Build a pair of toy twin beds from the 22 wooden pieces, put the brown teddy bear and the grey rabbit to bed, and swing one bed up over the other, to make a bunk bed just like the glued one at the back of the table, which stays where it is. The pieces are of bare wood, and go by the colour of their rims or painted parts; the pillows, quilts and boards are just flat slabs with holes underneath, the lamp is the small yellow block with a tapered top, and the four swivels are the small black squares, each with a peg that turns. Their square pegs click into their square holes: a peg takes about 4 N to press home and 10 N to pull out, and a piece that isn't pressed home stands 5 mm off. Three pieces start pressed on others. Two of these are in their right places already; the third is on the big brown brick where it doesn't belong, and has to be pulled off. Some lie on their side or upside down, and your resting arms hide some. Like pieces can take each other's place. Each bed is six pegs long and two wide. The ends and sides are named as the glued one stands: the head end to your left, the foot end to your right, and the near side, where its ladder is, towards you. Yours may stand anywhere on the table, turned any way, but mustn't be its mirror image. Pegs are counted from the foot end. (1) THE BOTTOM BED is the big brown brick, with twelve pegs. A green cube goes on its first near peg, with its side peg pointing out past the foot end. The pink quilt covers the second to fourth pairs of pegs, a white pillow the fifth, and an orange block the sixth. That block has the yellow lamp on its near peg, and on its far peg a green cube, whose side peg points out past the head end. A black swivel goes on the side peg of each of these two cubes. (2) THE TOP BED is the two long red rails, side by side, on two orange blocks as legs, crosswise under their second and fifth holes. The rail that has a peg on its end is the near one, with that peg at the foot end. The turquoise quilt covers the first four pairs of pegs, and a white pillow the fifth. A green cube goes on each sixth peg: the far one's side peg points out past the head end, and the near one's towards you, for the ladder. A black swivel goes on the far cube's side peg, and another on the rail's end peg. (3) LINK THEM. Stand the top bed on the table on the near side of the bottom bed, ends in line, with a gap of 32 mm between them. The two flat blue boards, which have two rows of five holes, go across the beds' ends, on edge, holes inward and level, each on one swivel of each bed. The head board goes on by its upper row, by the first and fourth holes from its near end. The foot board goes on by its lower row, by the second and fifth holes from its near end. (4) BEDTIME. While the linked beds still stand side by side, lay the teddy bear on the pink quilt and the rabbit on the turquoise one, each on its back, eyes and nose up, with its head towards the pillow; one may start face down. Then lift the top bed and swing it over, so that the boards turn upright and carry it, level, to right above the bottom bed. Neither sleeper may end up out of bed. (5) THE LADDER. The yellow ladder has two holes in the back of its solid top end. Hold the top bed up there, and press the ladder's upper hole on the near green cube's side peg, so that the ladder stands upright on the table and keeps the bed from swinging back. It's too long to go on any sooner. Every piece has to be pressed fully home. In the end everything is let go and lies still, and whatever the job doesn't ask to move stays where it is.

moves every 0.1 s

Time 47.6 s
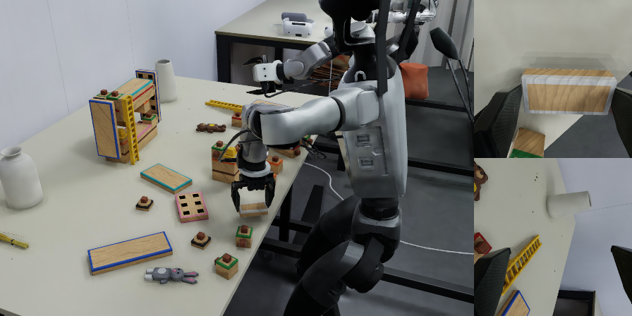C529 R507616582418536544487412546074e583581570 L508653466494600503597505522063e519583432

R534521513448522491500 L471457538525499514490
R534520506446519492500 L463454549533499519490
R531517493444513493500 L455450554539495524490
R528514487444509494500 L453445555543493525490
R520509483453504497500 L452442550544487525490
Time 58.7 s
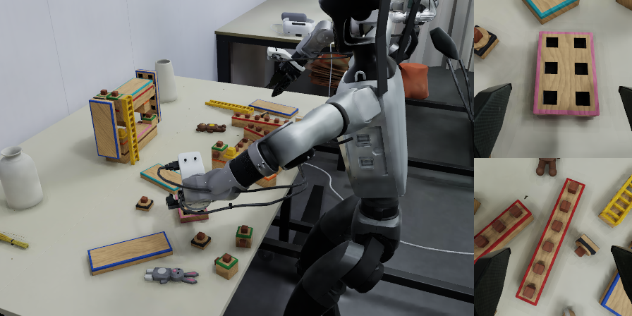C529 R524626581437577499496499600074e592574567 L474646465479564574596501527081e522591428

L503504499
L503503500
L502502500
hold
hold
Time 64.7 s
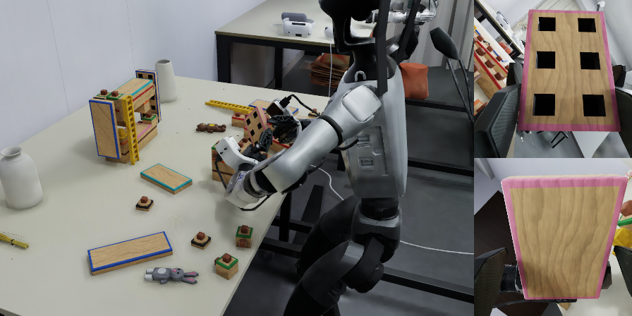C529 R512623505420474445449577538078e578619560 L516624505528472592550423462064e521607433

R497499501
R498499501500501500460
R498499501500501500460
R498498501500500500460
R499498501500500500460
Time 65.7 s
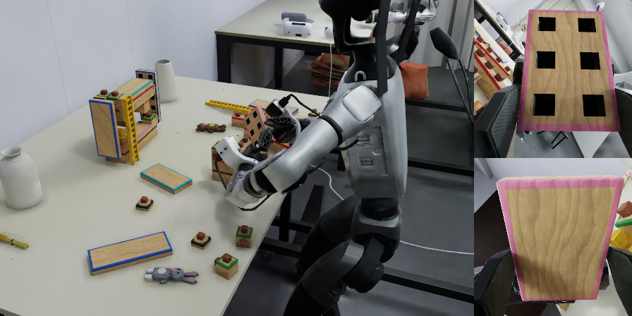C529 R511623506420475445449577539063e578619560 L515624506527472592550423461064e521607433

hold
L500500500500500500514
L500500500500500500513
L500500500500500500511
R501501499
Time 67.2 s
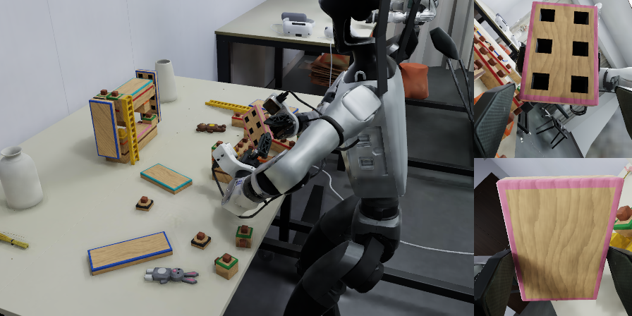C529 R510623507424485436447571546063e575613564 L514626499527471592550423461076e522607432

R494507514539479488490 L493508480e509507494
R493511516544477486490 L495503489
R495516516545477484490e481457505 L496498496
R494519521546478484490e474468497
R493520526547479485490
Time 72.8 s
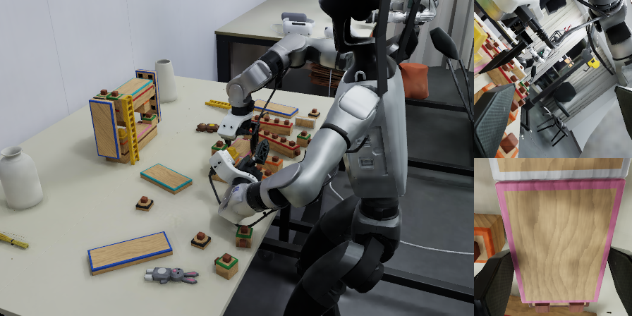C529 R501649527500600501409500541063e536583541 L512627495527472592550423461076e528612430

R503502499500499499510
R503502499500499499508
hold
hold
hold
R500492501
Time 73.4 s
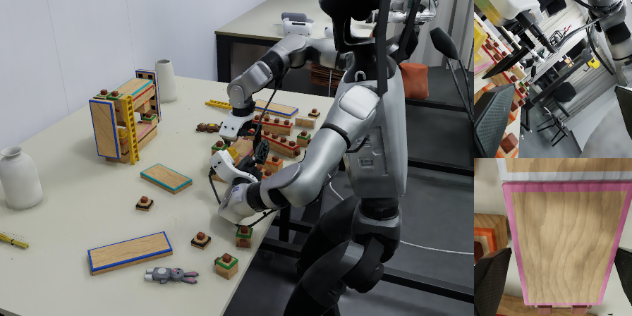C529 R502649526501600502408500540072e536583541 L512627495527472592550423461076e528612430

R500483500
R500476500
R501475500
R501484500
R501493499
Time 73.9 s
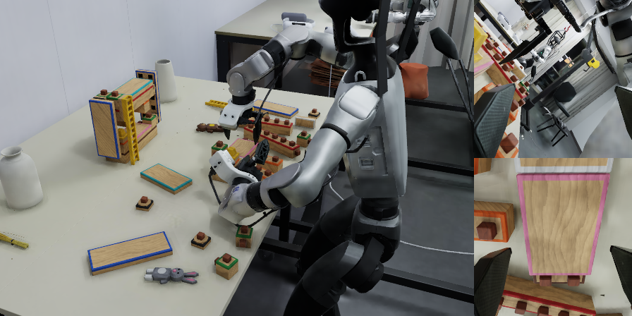C529 R502641527501600502408500540072e536578541 L512627495527472592550423461076e528612430

R500498499
hold
hold
R499498500
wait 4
R510497505496501503500
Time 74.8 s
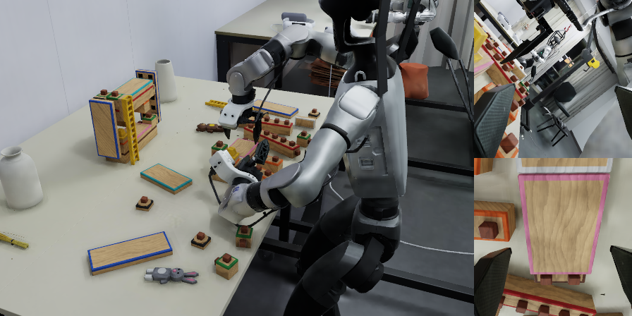C529 R502641527501600501408500540072e539577543 L512627495527472592550423461076e528612430

R520495511492502505500
R538495517485502508500
R552498518480500510500
R559500520477500512480
R560501514476497514481
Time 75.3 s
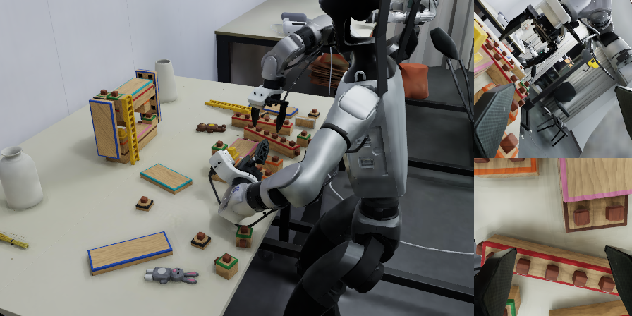C529 R521639542486597478414499551059e562576565 L512627495527472592550423461076e528612430

R554503513478497515489
R550505516480497514500
R545509512481495513500
R541509513482496512500
R532509511486497510500
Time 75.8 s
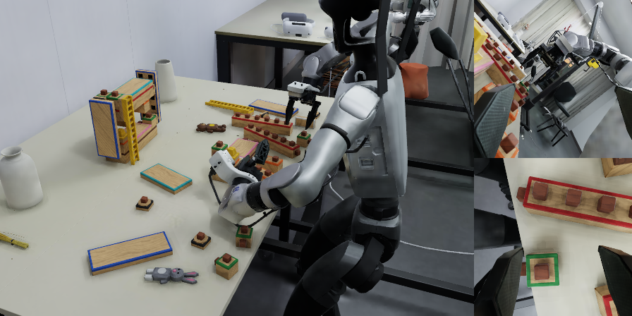C529 R542642552468582453416499554054e592576567 L512627495527472592550423461076e528612430

R525508508489498507500
R515505503494499504500
R509503500497500501500
R505502497
R505503498
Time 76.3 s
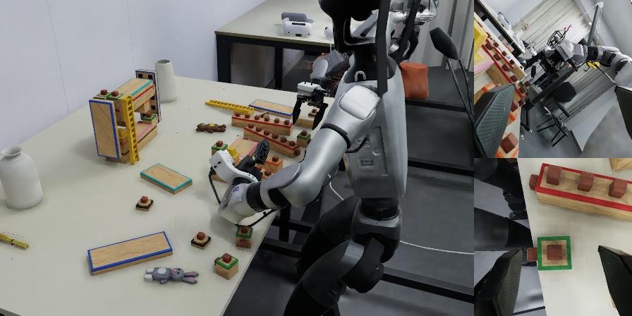C529 R546643554465577447415497553054e594576567 L512627495527472592550423461076e528612430

R505502498
R505502498
R504502498
R502501498
hold
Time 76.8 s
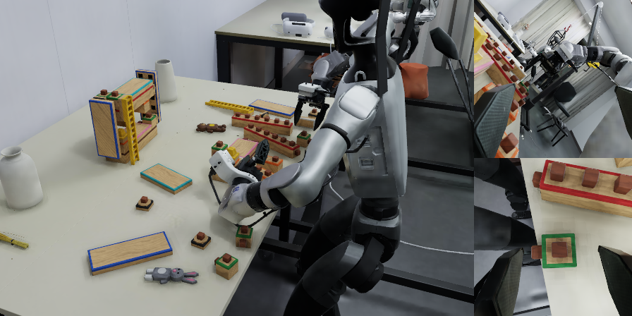C529 R547644553465577447415499553054e594576567 L512627495527472592550423461076e528612430

hold
hold
hold
R499507499
R498513497500499500500
R496520495
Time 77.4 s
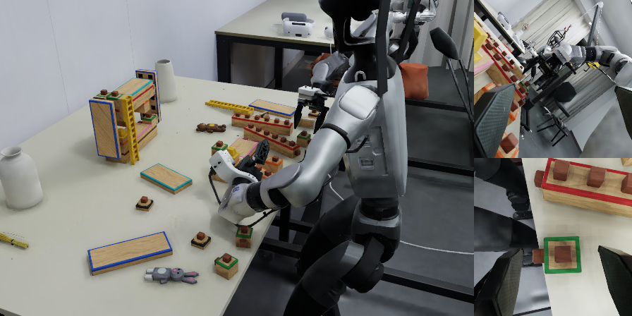C529 R547647552466577446415499553054e592577568 L512627495527472592550423461076e528612430

R495523495501498500500
R496520496
R497515497
R499509500
R499505499
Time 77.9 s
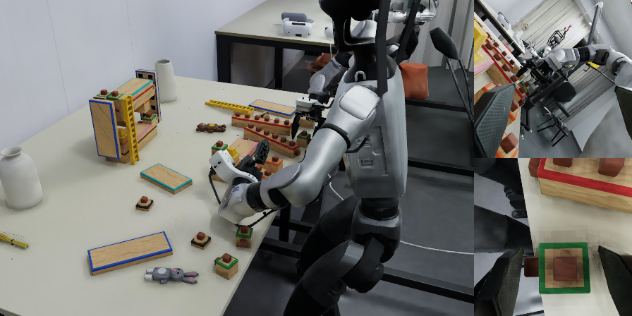C529 R546654551467578446414499551054e587581570 L512627495527472592550423461076e528612430

R500502500
hold
R500501499499499500460
R500501498499499500460
R500500498499499500460
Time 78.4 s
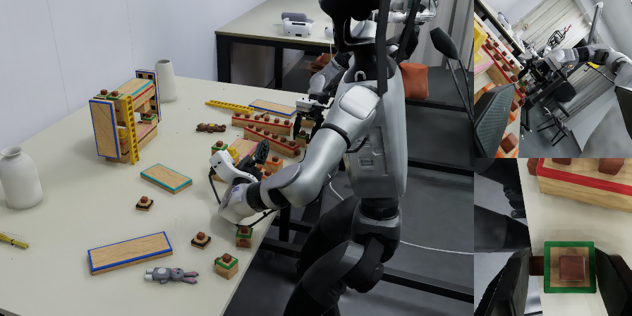C529 R546654551467577446414499551042e587581570 L512627495527472592550423461076e528612430

R500500499500500500460
R500501499500500500460
R499493500
R499486499
R485468495503493499490
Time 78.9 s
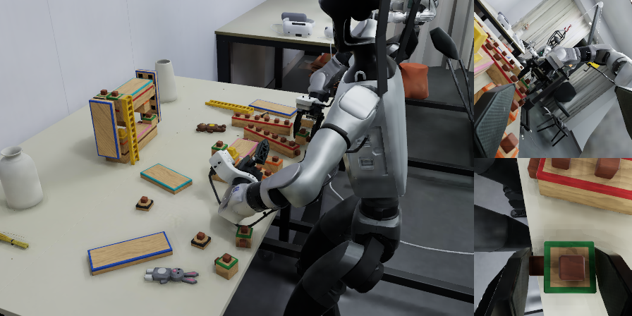C529 R545651551468578447414498550042e587580570 L512627495527472592550423461076e528612430

R471455490506486497490
R450453482507484498490
R440460478507486498490
R432481475499496500490
R430498479493507502490
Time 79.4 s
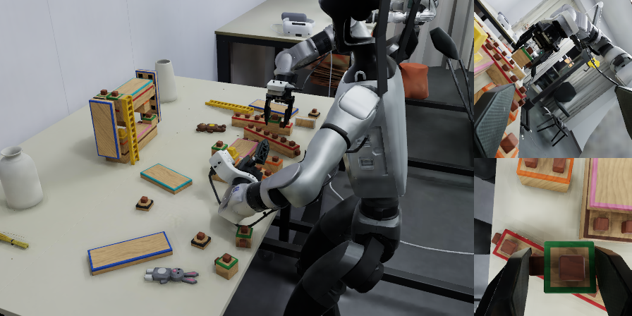C529 R522638540481582446405498532042e574579570 L512627495527472592550423461076e528612430

R449509489491512502490
R466510497494510503490
R482502502497506504490
R488496499498502504490e499507500
R493493500499501503490e502504501
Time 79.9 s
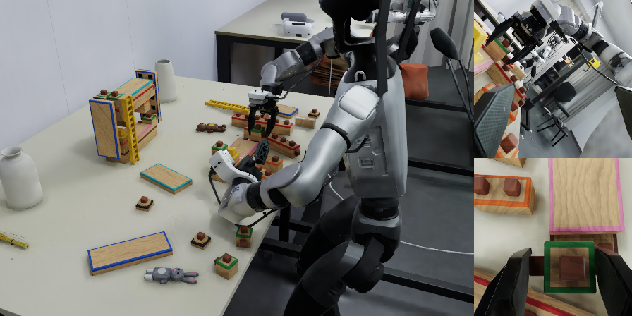C529 R513643538475578442409501541042e565585569 L512627495527472592550423461076e528612430

R493492500500500503490
R494493500
R494493499
R495494499
R497496500
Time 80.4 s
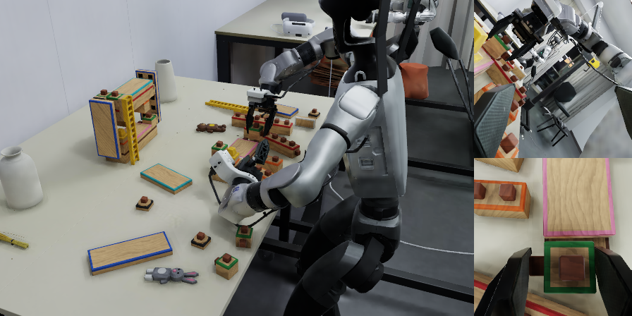C529 R511642538474577442409499541042e565586569 L512627495527472592550423461076e528612430

R499498500
hold
hold
hold
R492492507500506500490
R485484512500512500490
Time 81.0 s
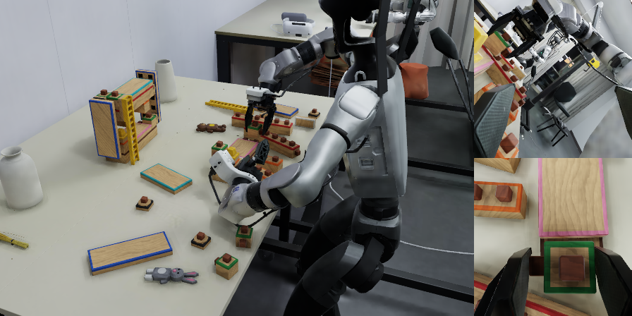C529 R510640539471578444410498543042e565586569 L512627495527472592550423461076e528612430

R470488524499524500490
R460496533498533499490
R460518533498533499490
R466534530499529498490
R479533520500518499490
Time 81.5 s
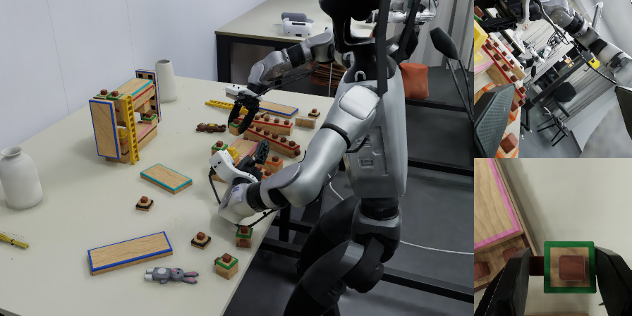C529 R496646550454578458433500574042e559589567 L512627495527472592550423461076e528612430

R488523515500511500490
R495510508500505501490
R498504503
hold
hold
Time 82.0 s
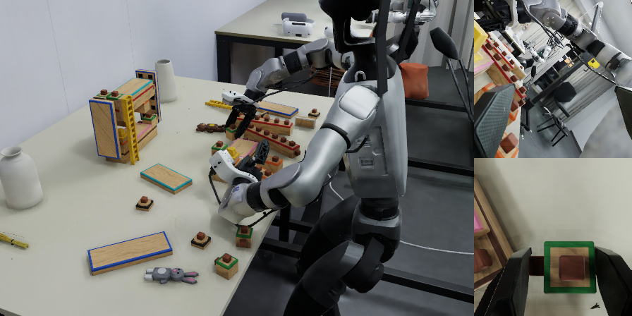C529 R494650553451579462438500579042e557593565 L512627495527472592550423461076e528610429

hold
R499504499 L496497486492497503500
R499507500 L493493471483493506500
R499510501 L487492447469487511500
R500512501 L482491432460483515500
R500510501 L478498423454481518479
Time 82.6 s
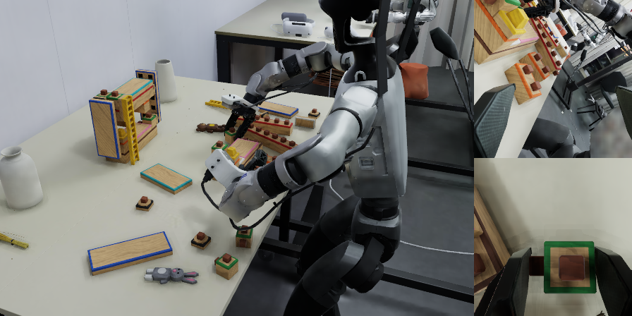C529 R493653553451578461439501579042e556595565 L507627473512518598564423507071e534590420

R500507501 L477503423454481519479
R501504501500499500514 L477515422455481519488
R502504501500499500505 L477522416453480519500
R501503501 L479531415454479517500
R501502500 L479536412453479517500
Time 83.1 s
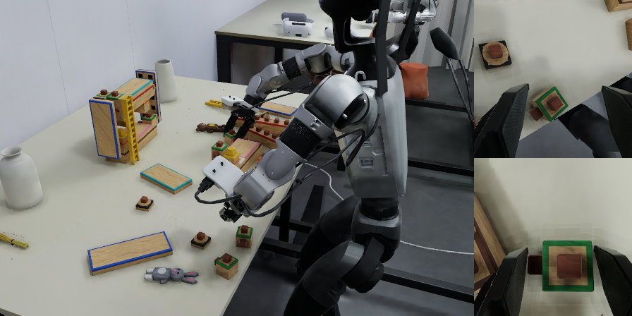C529 R493653553450577461439500579047e556595565 L498636439474575561567468567055e539569423

R503494502 L485534426461484513500e505503496
R505485503 L489528440468488510500e504508493
R506479503 L496517462481493505500
R507478502 L505511474489496500500
R504486500 L503503486495498499500
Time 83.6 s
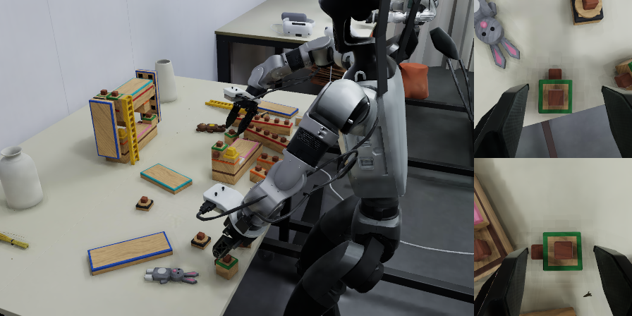C529 R495647555450578462439499579047e559591566 L494645423460586532560498580055e540570422

R502493498 L502501490496499500500
R500498498 L502501491497499499500
R500498498 L501501492497499500500
R499498500 L501500493
R499498500 L501500495
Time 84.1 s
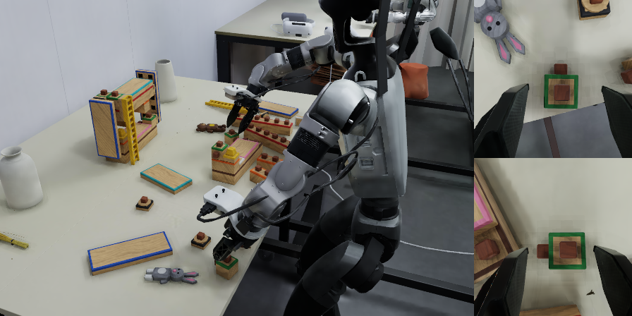C529 R496646555451578461438500579047e559590567 L494646421459586530559500581055e540570422

R499498501 L501500497
L500499497
hold
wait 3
R508494509496507500500 L499506501
R516487517491514500500 L498513502
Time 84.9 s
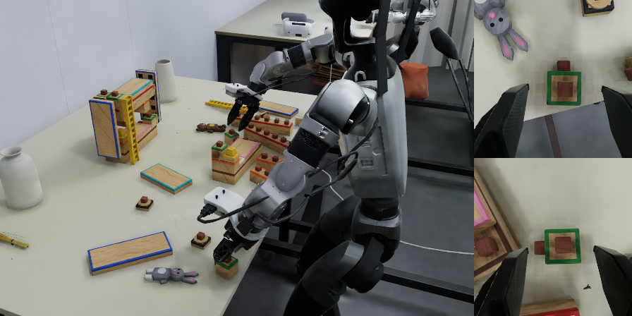C529 R497644558448577462443502582047e562589567 L494647420459587529559501581055e540571421

R531477531488524500500 L497521503500499500500
R539471538487530500500 L496524505
R544467540495531499500 L496520503
R545468541503531498500 L497515503
R538476533508523496500 L497509502
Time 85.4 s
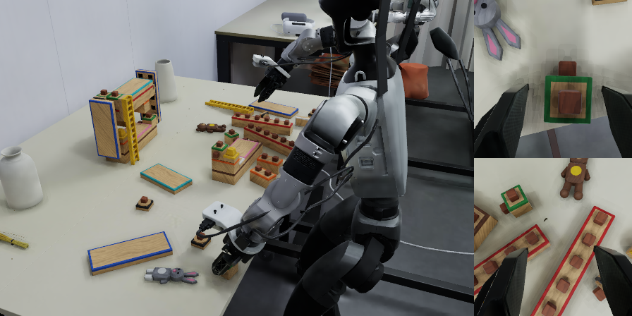C529 R515629578435575486485505599047e583579570 L493655421459587528558501581055e539577419

R529484522509516495500 L498505502
R516493512506508496500 L498503502
R508499505503504497500 L498502503
R502503500 L499502504501500500460
R501503500 L499501504501500500460
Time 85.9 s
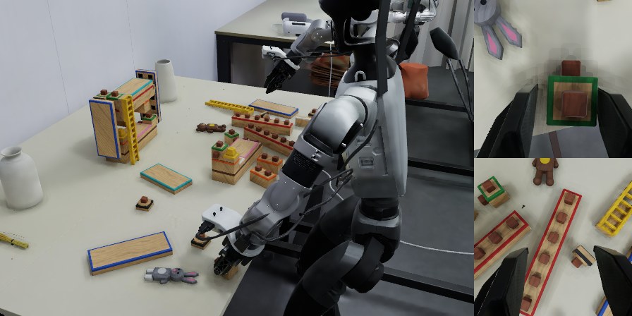C529 R520626583436577498496499600047e589575568 L493656420459587528558501581036e538578419

R501503500 L499501504501500500460
R501503500 L499501504501500500470
R501503500 L499501504501501500470
R501502500 L500500504501501500470
L500500503
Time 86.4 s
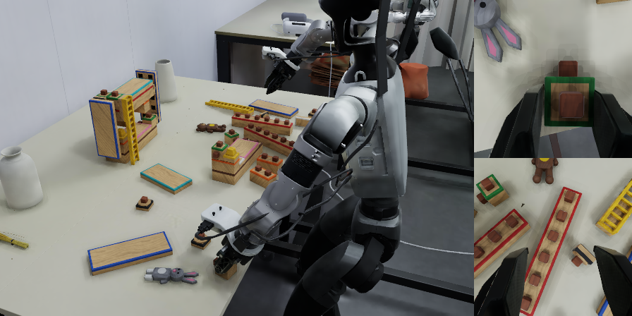C529 R521626583437578498496499600047e589575568 L493656421459587528558502581031e538577419

L501501502
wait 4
L500493501
L500487502
L504473516504503497490
L504461528507504496490
L510459553513509493490
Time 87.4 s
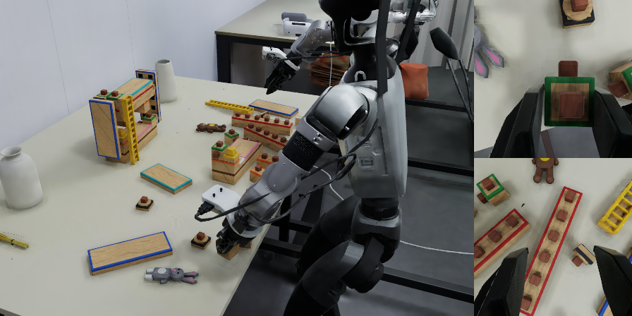C529 R521626583437578498496499600047e589575568 L494647429464586536563494578031e540572421

L513462568516513491490
L516468577516518491490e508493501
L516471579514521491490e503505496
L519477578510524493490
L521483575507525493490
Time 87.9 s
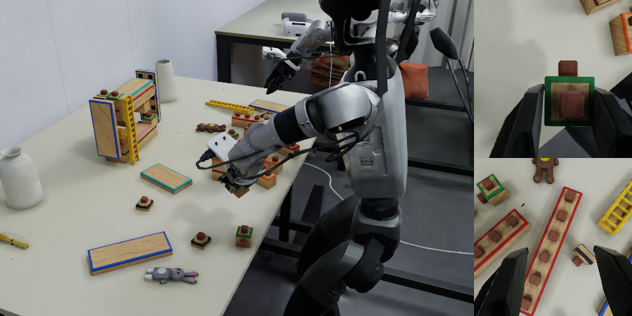C529 R521626583437578498496499600047e589575568 L501634465490577564580468551031e539572422

L517485576505527498490
L515486576504528502490
L513490573500528506490
L512495571497527509490
L510503570494526512490
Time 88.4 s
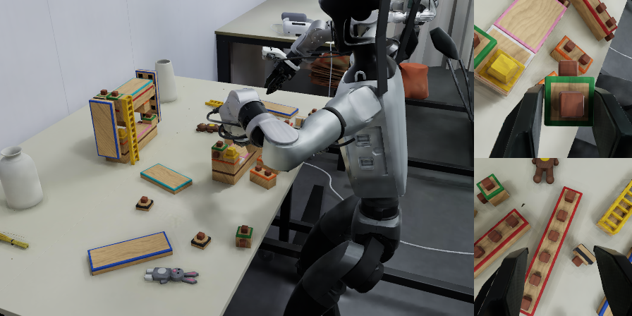C529 R521626583437578498496499600047e589575568 L510628503520571568595469505031e519593434

L511512569492525513490
L507515570492524517490
L507519571492524519490
L505523569494521520490
L502528565495519521490
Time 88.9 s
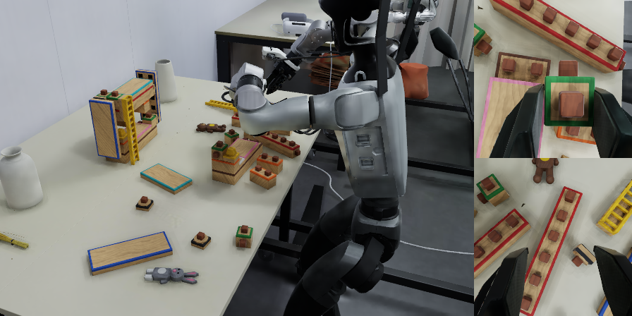C529 R521626583437578498496499600047e589575568 L517637536526583550594490467031e509594469

L496526542496511516490
L492520524498505511490
L490509508500500506490
L495500505502501503490
L497496502
